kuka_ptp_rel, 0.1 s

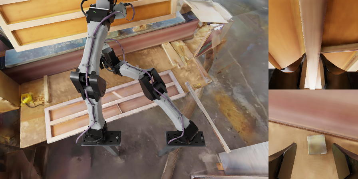R joints 45 155 127 3 10 5, 516 258 52, 75 52 -41, 57 -82 -1, 72. L joints -10 112 134 -51 -26 77, 517 248 412, 85 30 -44, -42 -13 -90, 24. Camera -157 48 856, 48 0 -88, 1 -100 0

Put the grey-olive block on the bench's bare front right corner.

R: PTP_REL {A1 -0.08, A2 0.48, A3 0.11, A4 0.48, A5 -0.29, A6 -0.12}
R: GRIP(72.4)
L: GRIP(0.0)
